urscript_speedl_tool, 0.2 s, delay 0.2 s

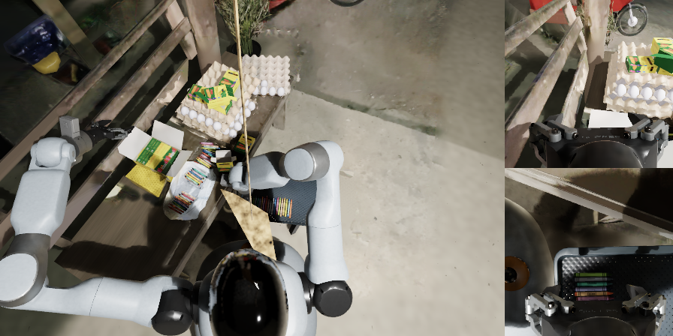R -30 1151 393, 8 100 4, 17 -5 98, 102. L -520 835 599, 26 58 77, 95 -2 -30, 102. Camera 1156, -2 90 43, 100 2 0

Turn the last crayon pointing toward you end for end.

speedl(in_tool([-0.003, 0.001, -0.002, 0.00, 0.00, 0.00]), a=5) # right
rq_move(0) # right
speedl(in_tool([0.000, 0.000, 0.000, 0.00, 0.00, 0.00]), a=5) # left
rq_move(0) # left
